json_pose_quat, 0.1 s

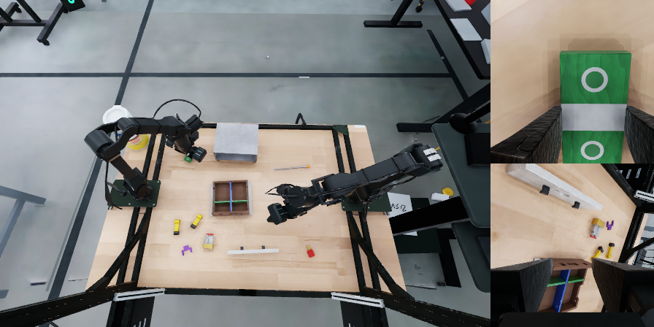R -124 -83 169, -27 64 -72, -29 65 70, 42. L 194 288 19, 1 -1 -100, -47 -89 0, 33. Camera -243 14 920, 40 1 -92, 2 -100 0
{"right": {"position": [-0.124, -0.083, 0.169], "rotation": [0.072, 0.191, -0.907, -0.369], "gripper": 0.042}, "left": {"position": [0.194, 0.288, 0.019], "rotation": [0.002, 0.971, -0.240, 0.005], "gripper": 0.033}}

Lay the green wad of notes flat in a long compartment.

{"left": {"position": [0.193, 0.289, 0.040], "rotation": [-0.001, 0.971, -0.239, 0.000], "gripper": 0.000}}
